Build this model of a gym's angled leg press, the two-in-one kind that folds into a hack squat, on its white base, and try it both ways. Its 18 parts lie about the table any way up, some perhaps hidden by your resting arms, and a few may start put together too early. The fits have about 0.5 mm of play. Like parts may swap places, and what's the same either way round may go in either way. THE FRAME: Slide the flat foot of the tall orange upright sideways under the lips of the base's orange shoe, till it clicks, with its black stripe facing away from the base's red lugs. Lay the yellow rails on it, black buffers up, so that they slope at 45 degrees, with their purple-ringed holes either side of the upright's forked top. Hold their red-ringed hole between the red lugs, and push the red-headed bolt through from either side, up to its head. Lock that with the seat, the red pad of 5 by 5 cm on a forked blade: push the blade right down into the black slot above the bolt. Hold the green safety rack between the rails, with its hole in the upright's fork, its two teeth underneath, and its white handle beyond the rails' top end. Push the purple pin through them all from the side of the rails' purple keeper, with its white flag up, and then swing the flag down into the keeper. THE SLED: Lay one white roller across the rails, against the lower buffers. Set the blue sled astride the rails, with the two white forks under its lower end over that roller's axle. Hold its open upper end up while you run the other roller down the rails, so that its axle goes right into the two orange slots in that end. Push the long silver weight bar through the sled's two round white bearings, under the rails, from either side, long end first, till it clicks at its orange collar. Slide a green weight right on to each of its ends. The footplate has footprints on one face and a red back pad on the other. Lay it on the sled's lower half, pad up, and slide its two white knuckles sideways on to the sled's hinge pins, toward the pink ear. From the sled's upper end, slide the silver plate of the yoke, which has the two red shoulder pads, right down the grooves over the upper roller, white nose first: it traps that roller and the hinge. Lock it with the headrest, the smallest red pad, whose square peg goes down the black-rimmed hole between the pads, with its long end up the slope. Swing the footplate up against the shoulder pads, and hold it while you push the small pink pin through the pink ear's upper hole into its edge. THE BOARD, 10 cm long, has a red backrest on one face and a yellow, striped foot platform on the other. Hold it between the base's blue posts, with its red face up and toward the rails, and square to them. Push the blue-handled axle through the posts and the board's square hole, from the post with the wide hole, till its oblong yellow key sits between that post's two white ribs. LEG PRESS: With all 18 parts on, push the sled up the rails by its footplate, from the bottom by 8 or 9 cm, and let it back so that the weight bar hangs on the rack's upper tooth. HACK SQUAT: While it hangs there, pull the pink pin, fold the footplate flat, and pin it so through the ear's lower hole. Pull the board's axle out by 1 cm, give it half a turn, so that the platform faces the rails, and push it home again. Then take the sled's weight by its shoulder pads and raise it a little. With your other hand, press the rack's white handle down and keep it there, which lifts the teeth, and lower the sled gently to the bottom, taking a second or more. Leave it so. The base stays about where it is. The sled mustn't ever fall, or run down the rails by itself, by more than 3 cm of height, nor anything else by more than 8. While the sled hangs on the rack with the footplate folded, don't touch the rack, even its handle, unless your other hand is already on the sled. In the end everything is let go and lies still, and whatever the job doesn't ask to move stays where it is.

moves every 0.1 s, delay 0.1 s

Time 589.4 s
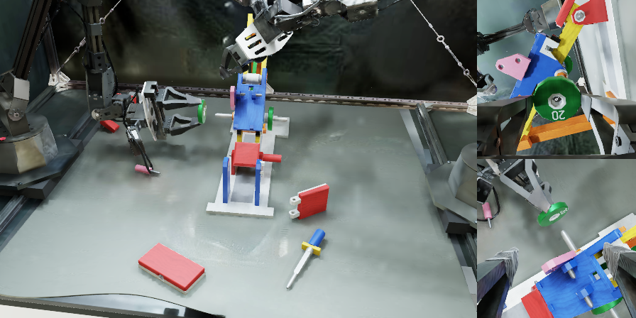C534 R498589466441568543559499581066 L482618476599499487495405471052

L506506497
L506506497
L506506497
L504505498
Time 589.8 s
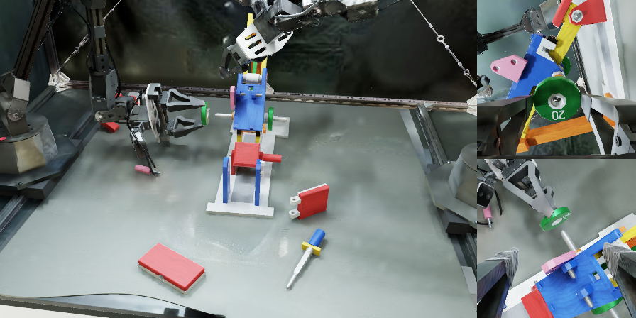C534 R498589466441568543559499581066 L484619476599499487495405470052

L502504498
L500503498
L500503498
L500503498
L500503498
L500503498
L500503498
L500503498
L500503498
L500503498
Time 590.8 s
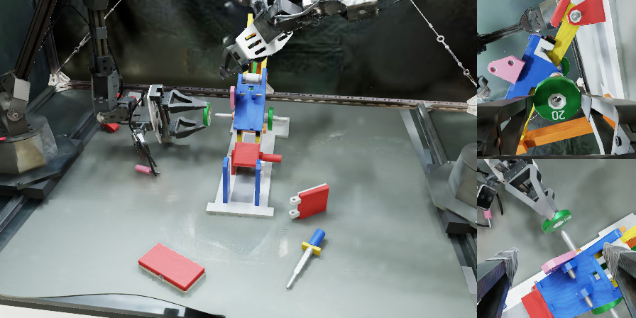C534 R498589466441568543559499581066 L485620475599499487495405470052

L500502498
hold
hold
hold
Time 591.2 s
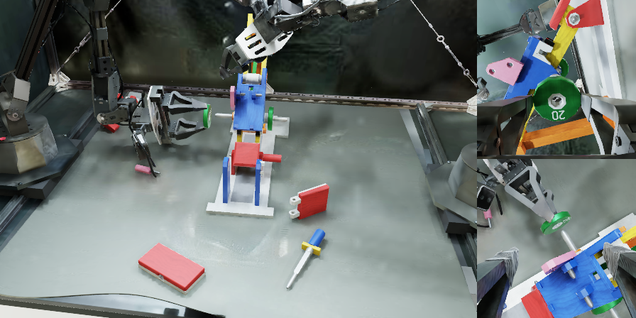C534 R498589466441568543559499581066 L485621475599500487496404471052

L501500500
L503500500
L505499500
L506500499499500500490
L504499500
hold
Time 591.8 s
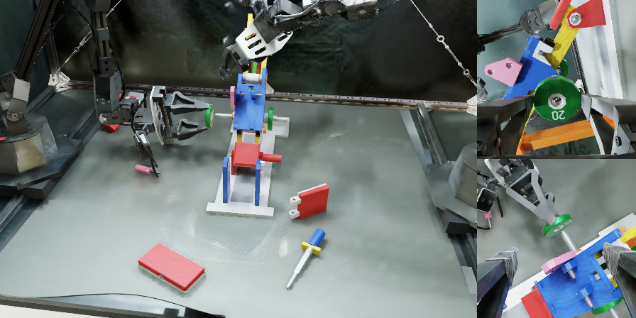C534 R498589466441568543559499581066 L486621475599500486496404472052

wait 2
L501499501
L501497501
L501497501
L501497501
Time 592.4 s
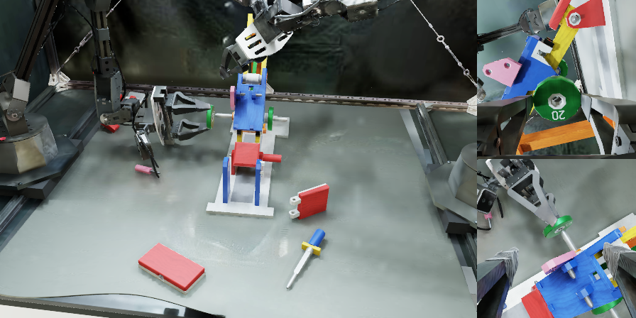C534 R498589466441568543559499581066 L487621475599500487496404473052

L501496500
L501496500
L500496500
L501496500
L501496500
L500496500
L500496500
L501496500
L500496500
L500496500
L501496500
L500496500
L500496500
L501496500
L500496500
L500496500
L501496500
L500496500
L500496500
L501496500
L500496500
L500496500
L501496500
L501495500
L501493500
L501493500
L501494500
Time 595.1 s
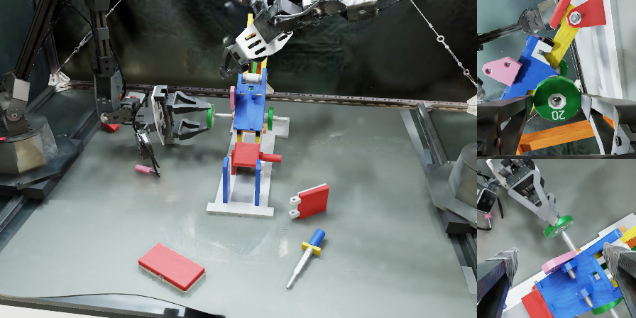C534 R498589466441568543559499581066 L487621475599500487497404473052

L500496500
L500496499
L501496500
L501496500
L500496499
L500496499
L501496500
L500496500
L500496500
L500496500
L500496500
L500496500
L501496500
L500496500
L500496500
L500496500
L500496500
L500496500
L500496500
L500496500
L501495500
L500496500
L500496500
L501496499
L502497500
L502497500
L502497499
L503497500
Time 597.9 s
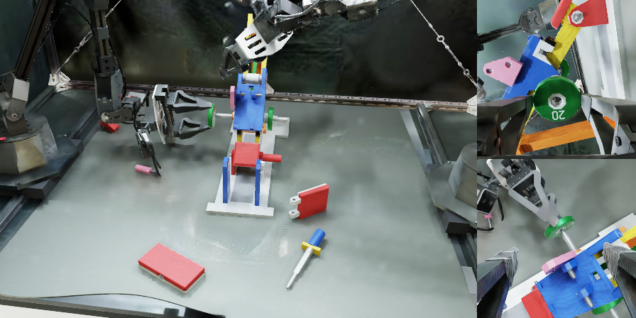C534 R498589466441568543559499581066 L487620475599500487496404472052

L503498499
L503498499
L503497500500500499490
L502499499
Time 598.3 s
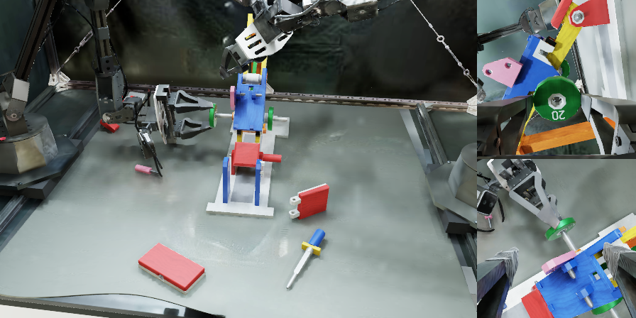C534 R498589466441568543559499581066 L488620475599500487496404472052

L503499500
L505499499
L506499498
L507499498
